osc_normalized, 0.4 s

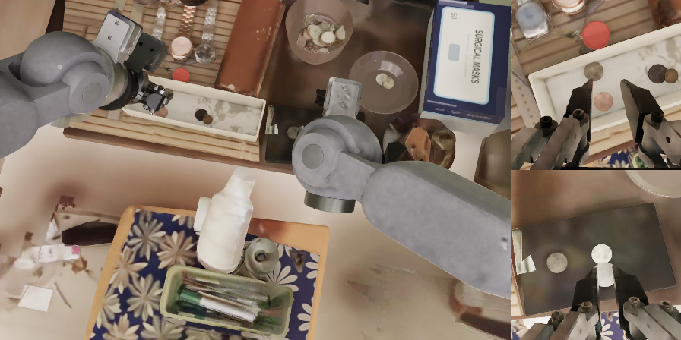R 594 -121 55, 41 -1 -91, -2 -100 0, 15. L 638 149 58, 38 -19 -91, -42 -91 1, 25. Camera 251 -54 950, 30 4 -95, 13 -99 0

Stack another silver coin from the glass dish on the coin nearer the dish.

[0.004, -0.006, 0.004, 0.000, -0.001, -0.003, 1.00, 0.006, 0.036, 0.001, 0.009, -0.004, -0.003, 0.41]
